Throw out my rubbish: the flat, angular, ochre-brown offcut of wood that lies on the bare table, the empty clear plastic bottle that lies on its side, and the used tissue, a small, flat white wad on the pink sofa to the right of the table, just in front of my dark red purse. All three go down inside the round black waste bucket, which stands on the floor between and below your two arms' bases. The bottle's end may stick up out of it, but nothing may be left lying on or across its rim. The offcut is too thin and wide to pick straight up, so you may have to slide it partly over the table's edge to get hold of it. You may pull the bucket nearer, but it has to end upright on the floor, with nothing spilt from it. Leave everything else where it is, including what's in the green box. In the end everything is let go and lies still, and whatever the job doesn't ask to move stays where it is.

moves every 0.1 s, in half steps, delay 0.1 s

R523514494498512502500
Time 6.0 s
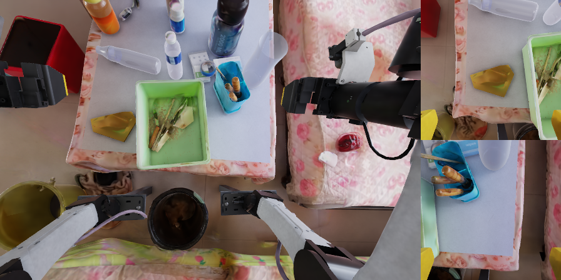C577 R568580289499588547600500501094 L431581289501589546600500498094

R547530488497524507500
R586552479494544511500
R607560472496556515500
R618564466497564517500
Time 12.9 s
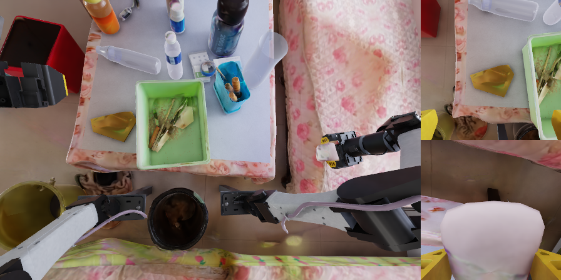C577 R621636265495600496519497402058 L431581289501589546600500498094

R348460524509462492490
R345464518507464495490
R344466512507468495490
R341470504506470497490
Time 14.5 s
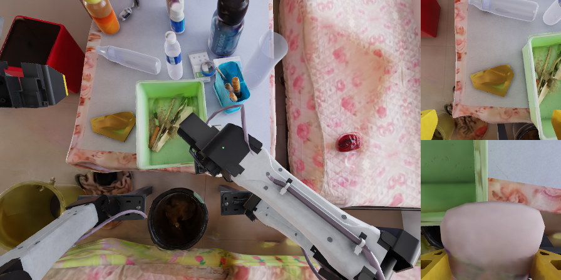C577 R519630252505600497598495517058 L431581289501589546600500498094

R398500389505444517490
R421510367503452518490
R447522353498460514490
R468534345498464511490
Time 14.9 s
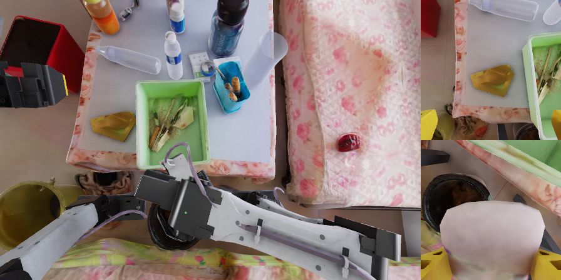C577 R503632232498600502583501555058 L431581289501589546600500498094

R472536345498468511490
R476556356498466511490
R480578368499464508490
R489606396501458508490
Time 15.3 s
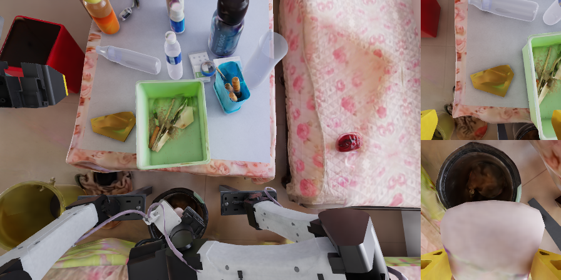C577 R497641205490599499563507577058 L431581289501589546600500498094

R492626418503454508490
R501642455505454505490
R504650477507450505490
R510630496507456503490
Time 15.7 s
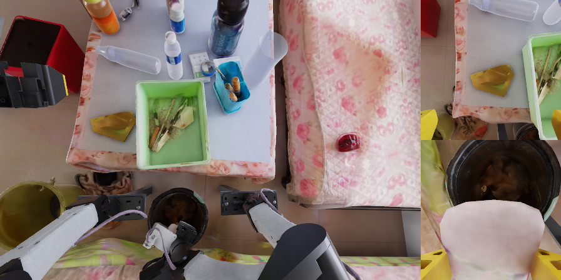C577 R494664190484599495542512590058 L431581289501589546600500498094

R511608502506460501490
R507558503504472501490
R500522500502484502490
R493498497498492502490
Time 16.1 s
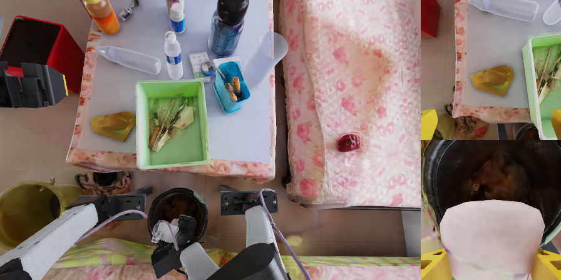C577 R497682191485599495525508597058 L431581289501589546600500498094

R489494494497496505490
R491496495
R491496495
R493496497
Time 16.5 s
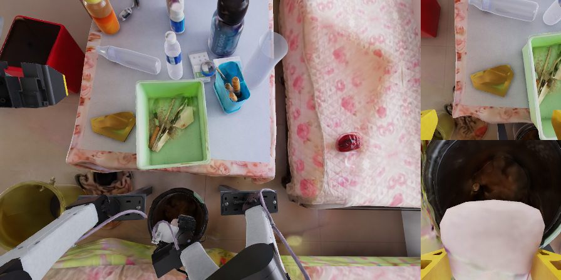C577 R497682191484599495522509597058 L431581289501589546600500498094

R495496497
R495496497
R495496497
R495496497
R495496497
R495496497
R496496499
R496496499
R496496499
R496496499
R496496499
R496496499
R496498499
R496498499
R498498498
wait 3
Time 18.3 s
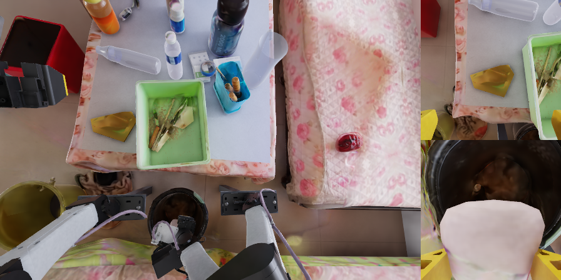C577 R496682190483598494521509597058 L431581289501589546600500498094

hold
R500532500
R500564500
R513618506505500491490
R529658513508500485490
R522672510506500487490
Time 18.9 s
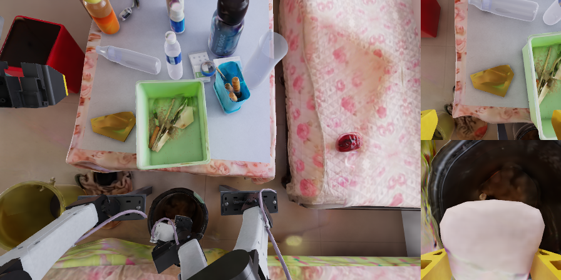C577 R493692189478597492521513597058 L431581289501589546600500498094

R512670508504500489490
R512668508505500491490
R514670510505500491490
R520670513505500491490
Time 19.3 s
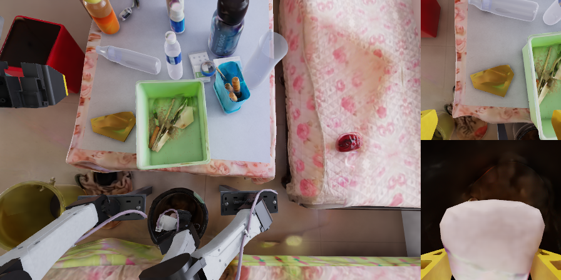C577 R492719188480598493521512597058 L431581289501589546600500498094

R525670514505500491490
R525648514503500493490
R527626516503500493490
R525602514503500493490
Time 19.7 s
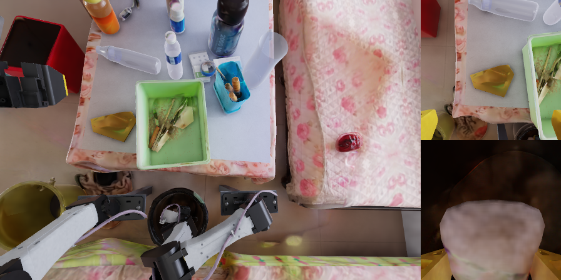C577 R492744188481598493522511597058 L431581289501589546600500498094

R523590514503500493490
R527560516503500493490
R534538519505500491490
R536524520505500491490
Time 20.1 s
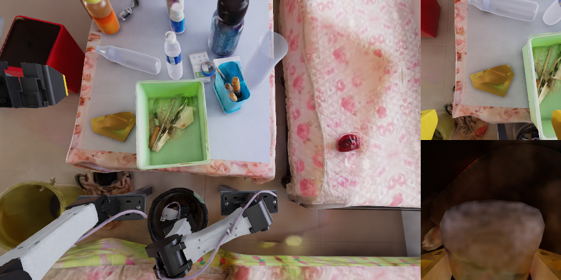C577 R491755188480598492521512597058 L431581289501589546600500498094

R534522519505500491490
R536522520505500491490
R536522518505500491490
R531520517505500491490
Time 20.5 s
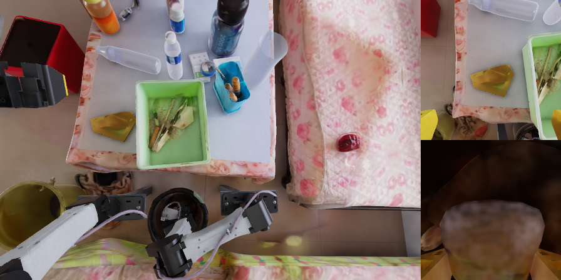C577 R492756188480598493521511597058 L431581289501589546600500498094

R520512513503500493490
R505504505
hold
hold
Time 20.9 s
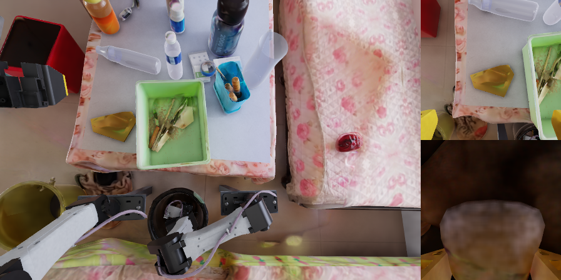C577 R495758190484598494522509597058 L431581289501589546600500498094

hold
hold
R500500500500500500523
R500500500500500500523
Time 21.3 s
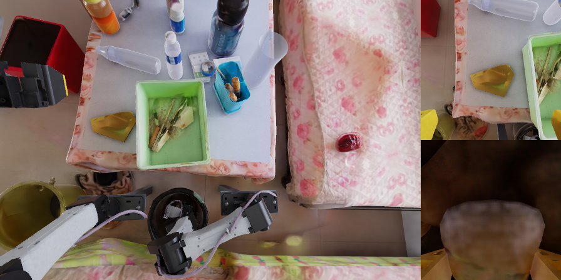C577 R495758190484598494522509597059 L431581289501589546600500498094

R500500498500500500519
hold
hold
hold
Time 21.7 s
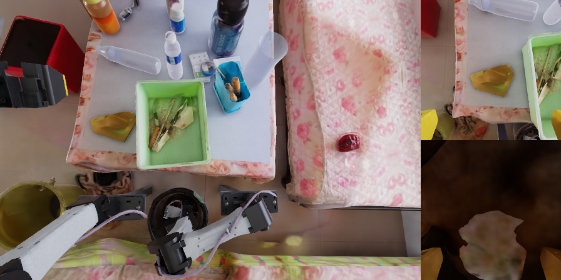C577 R495758190484598495522509597079 L431581289501589546600500498094

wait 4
R491470497
R485442496
R476398492
R461364484497500509500
R457336483496500511500
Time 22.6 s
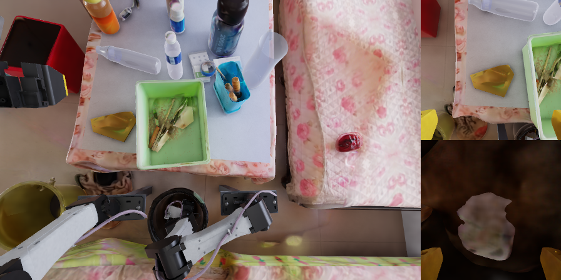C577 R497750191487599496522507597079 L431581289501589546600500498094

R465324488495500509500
R482318491497500507500
R491318493497500507500
R493318493497502507515
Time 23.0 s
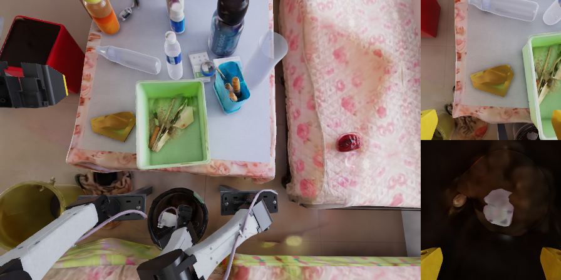C577 R495722190486599496522507597079 L431581289501589546600500498094

R490320491495506507515
R486318490495514507507
R488320492495524505500
R490322491495530505500
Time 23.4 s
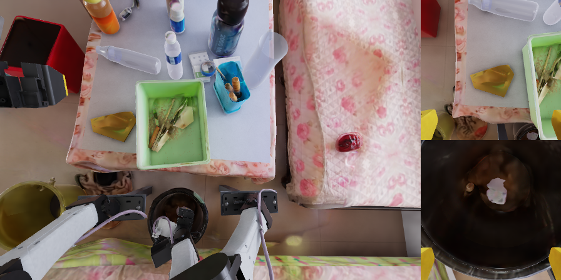C577 R495692190489599497525506597093 L431581289501589546600500498094

R490324491495532505500
R484324499495534507500
R476320504494534511500
R483326531494538511500
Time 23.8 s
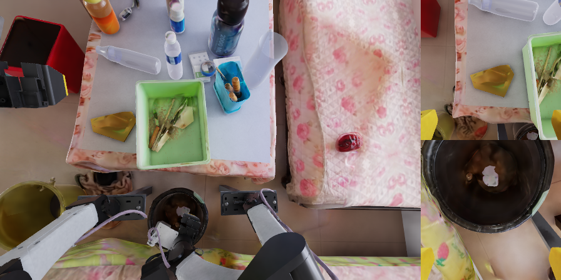C577 R499664192496600500539502592093 L431581289501589546600500498094

R487336555495540509500
R495360590495542507500
R500378609495538507500
R512406630497534507500
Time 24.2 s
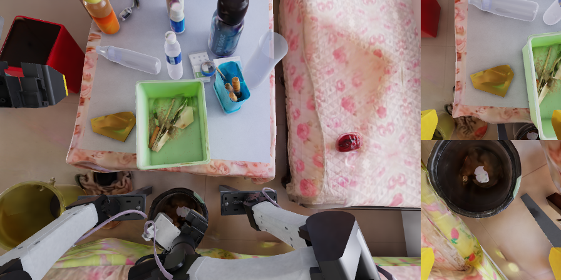C577 R501639204499600501558500581093 L431581289501589546600500498094

R513424640499526506500
R527442648499520506500
R535452650501516504500
R558458642501516504500
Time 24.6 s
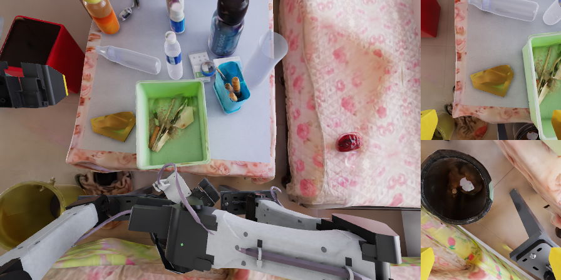C577 R506629229502600500576498564093 L431581289501589546600500498094

R574460638503518506500
R597464622505532507500
R610466611507544507500
R627470592507550507500
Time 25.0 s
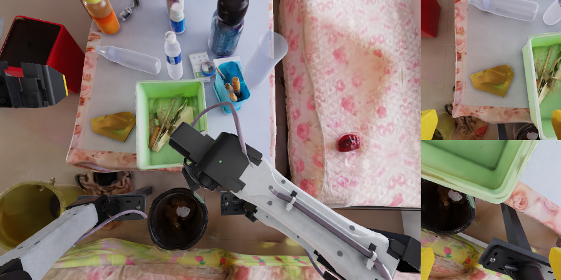C577 R521625252504600497590498544093 L431581289501589546600500498094

R639474580509554505500
R645476569509552503500
R648478562509552503500
R627480556508542501500
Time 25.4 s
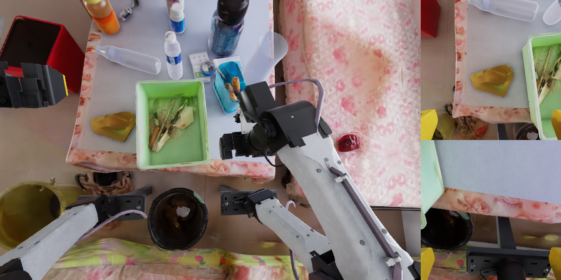C577 R546622265501600496600500506093 L431581289501589546600500498094

R605484547506532499500
R560490530504514499500
R529492517
R508490511506496499500
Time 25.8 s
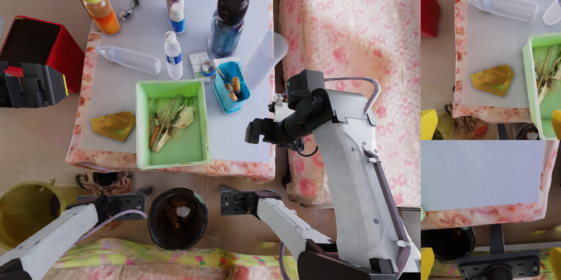C577 R561621271499600496599500486093 L431581289501589546600500498094

R506490509506496499500
R506490509506498497500
R506492509506498497500
R503492508
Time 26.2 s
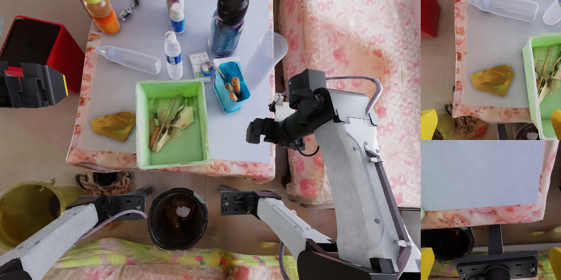C577 R562621271499600497599500487093 L431581289501589546600500498094

R503496504
R503496504
hold
hold
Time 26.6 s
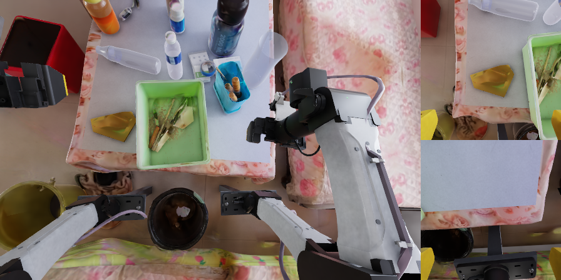C577 R562620272500600498599500488093 L431581289501589546600500498094

hold
hold
L496520501496512503500
L490540502493524507500
L484578503488548512500
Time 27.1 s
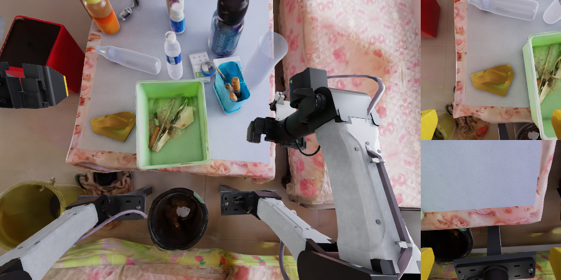C577 R562620272500600498599499488093 L430583289501589545600501496094

L480600503486566514500
L480616503483580517500
L483622505481588517500
L483628505481594517500
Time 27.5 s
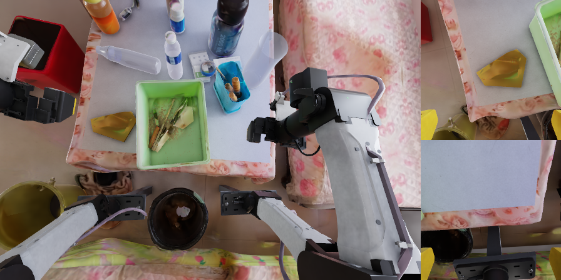C577 R562620272500600498599499488093 L425599289505593536595507468094

L480628503481594517500
L478626502481596519500
L478626502481594519500
L475628498481594519500
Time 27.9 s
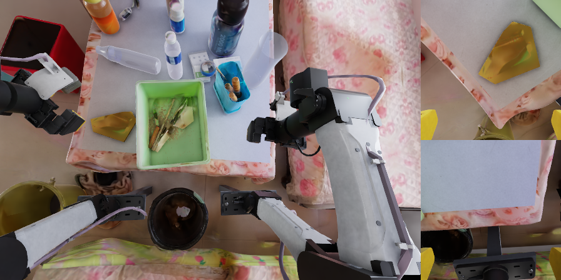C577 R562620272500600498599499488093 L422620290510597521570509429094

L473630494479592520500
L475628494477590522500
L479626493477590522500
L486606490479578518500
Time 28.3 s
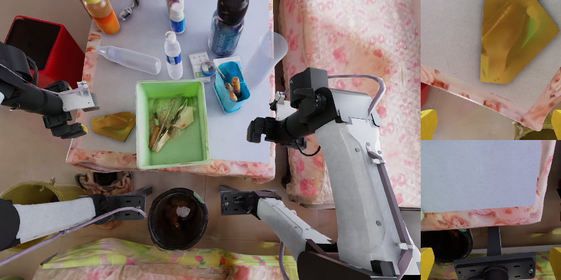C577 R562620272500600498599499488093 L417641292506599508532506405094

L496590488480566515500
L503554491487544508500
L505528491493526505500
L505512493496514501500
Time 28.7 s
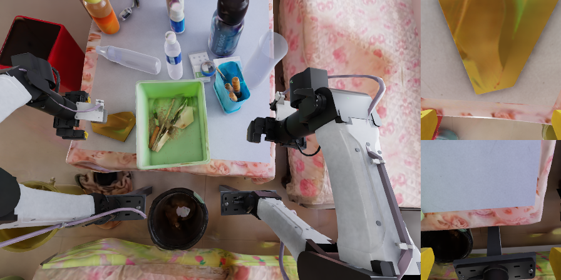C577 R562620272500600498599499488093 L415653291501600500502500400094

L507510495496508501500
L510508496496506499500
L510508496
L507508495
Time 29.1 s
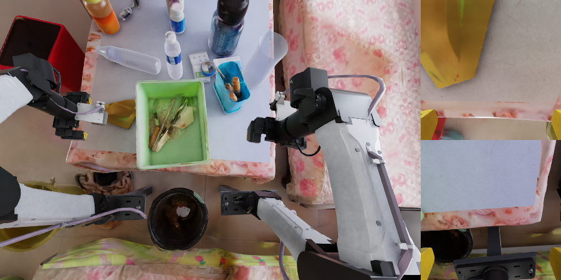C577 R562620272500600498599499488093 L415653291500600499498499400094

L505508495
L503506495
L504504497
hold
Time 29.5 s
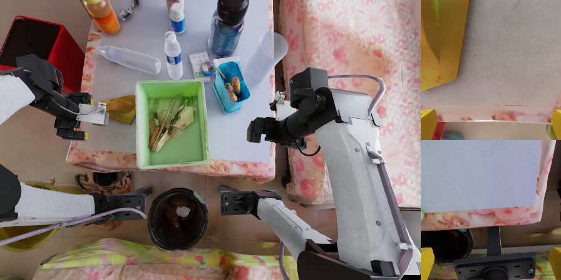C577 R562620272500600498599499488093 L415654290500600498497498400094

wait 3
L505500519
L509498539500498500500
L513498575504496501500
L511490602509492503500
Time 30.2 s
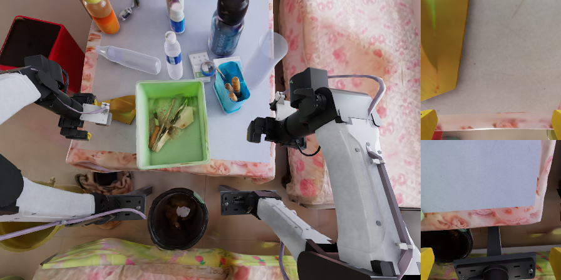C577 R562620272500600498599499488093 L417656292501600495496495400094

L508504594509490503500
L504520574506490501500
L500538547504490501500
L496546535506492501500
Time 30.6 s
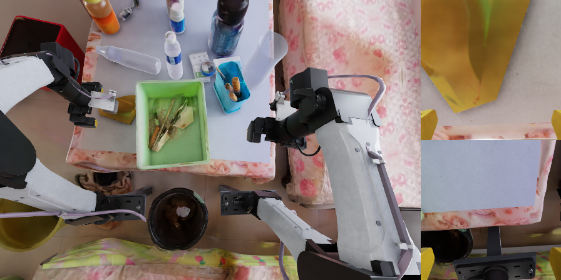C577 R562620272500600498599499488093 L419660303501600495497495400094

L498538527508494501500
L503532516504496501500
L513528506
L519530503
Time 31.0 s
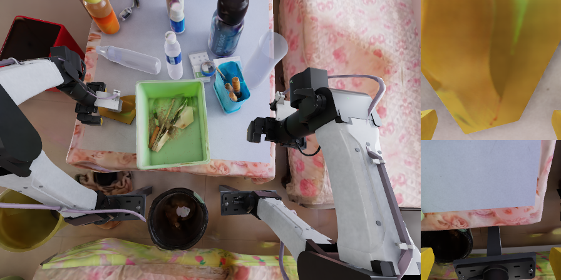C577 R562620272500600498599499488093 L419667307500600498498498400094

L512520502
L506512499
L503510495
L503510495
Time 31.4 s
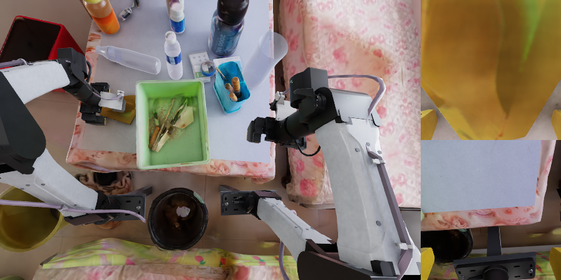C577 R562620272500600498599499488093 L421669308500600499498499400094

L503510495
L501510496
L503510493
L503510495
L501510494498496498460
L501510496498496498460
L503510493498496498460
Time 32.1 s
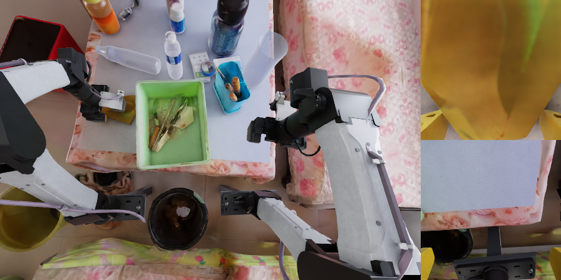C577 R562620272500600498599499488093 L421669308499600499498499400072

L503510493498496498460
L503510493498498498460
L501510494498498498460
L495484493
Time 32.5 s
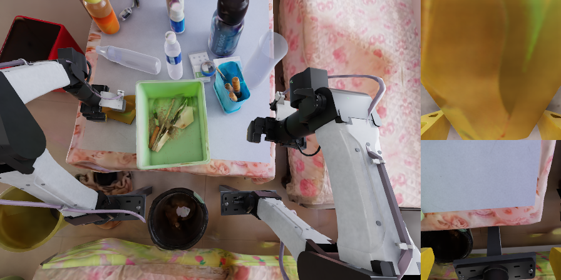C577 R562620272500600498599499488093 L421669308499600499499499400070

L487458492
L479414485
L470370489
L458324505519500503490
L450292518529500505490
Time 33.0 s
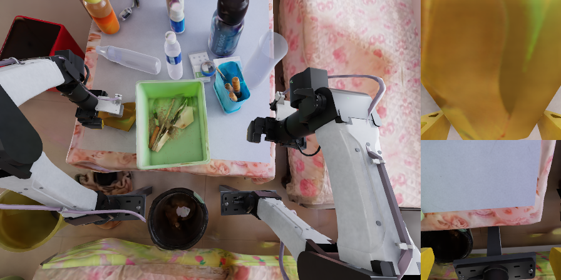C577 R562620272500600498599499488093 L421662298503599486499486401070

L480296501530498507490
L509312478525498506490
L557360456521490507490
L595396450521482507490
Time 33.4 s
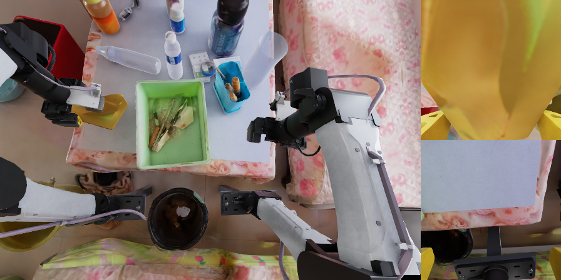C577 R562620272500600498599499488093 L420635293502599490501490400070

L629438436517476505490
L637466420511470502490
L637480420508466501490
L637480422508462501490
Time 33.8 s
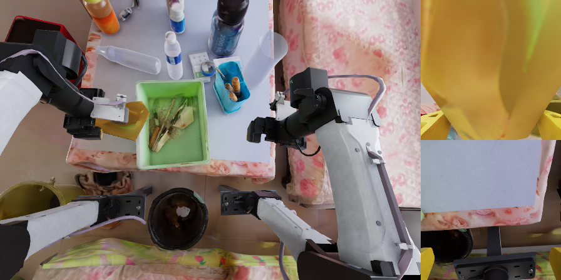C577 R562620272500600498599499488093 L442627282499600495504495400070

L634480419510458500490
L631482413510456498490
L617486397510452498490
L607488387508450497490
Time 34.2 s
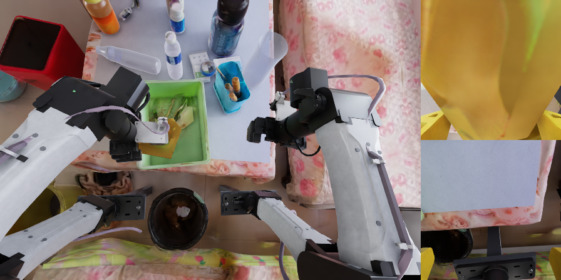C577 R562620272500600498599499488093 L467627267497600496512496401070

L588492372506450497490
L574494364502450498490
L550496352497450496490
L537498346495450495490
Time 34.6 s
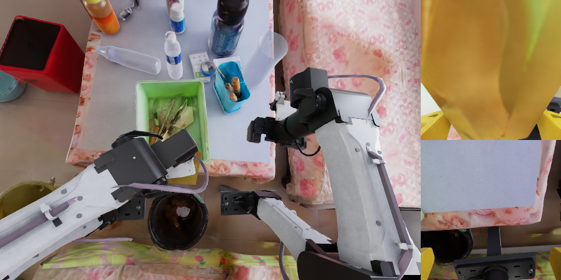C577 R562620272500600498599499488093 L482629244494600496523498403070

L520500341493450495490
L512500340491452495490
L506512341489450496490
L510522342489450494490
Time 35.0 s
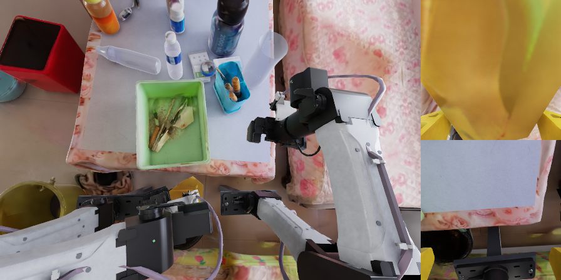C577 R562620272500600498599499488093 L485632217491599493533496406070

L505548351488448498490
L503570362486448502490
L496604393485448509490
L492622418486452511490
